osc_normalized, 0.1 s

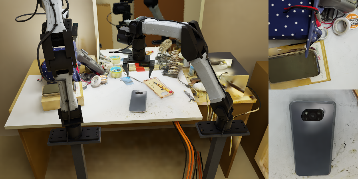R 258 26 138, -1 -1 -100, -15 -99 1, 98. L 273 351 321, 47 -1 -88, -1 -100 1, 96. Camera -772 121 788, 81 -6 -58, -7 -100 0

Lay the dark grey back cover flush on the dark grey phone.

done
